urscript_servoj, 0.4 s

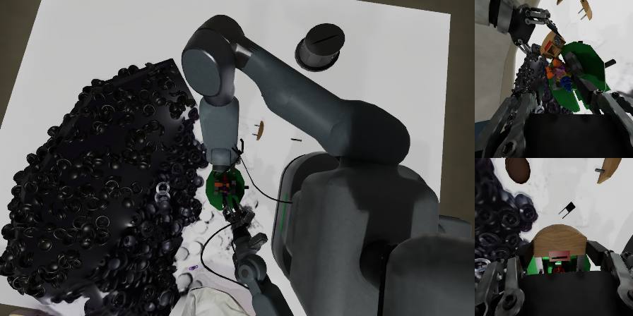R joints 37 70 -129 108 -113 25 1, 312 -181 167, 0 0 -100, -99 -13 0, 84. L joints 77 -46 13 -114 45 1 19, 272 -28 215, 41 -72 -56, -68 18 -72, 56. Camera 246 -89 1187, 2 -12 -99, -99 -16 0
servoj([0.6455, 1.2218, -2.2503, 1.8890, -1.9689, 0.4358, 0.0114]) # right
rq_move(44) # right
servoj([1.3372, -0.7970, 0.2355, -1.9953, 0.7930, 0.0211, 0.3293]) # left
rq_move(114) # left

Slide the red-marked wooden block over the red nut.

servoj([0.6514, 1.2227, -2.2492, 1.8847, -1.9682, 0.4350, 0.0166]) # right
rq_move(146) # right
rq_move(115) # left
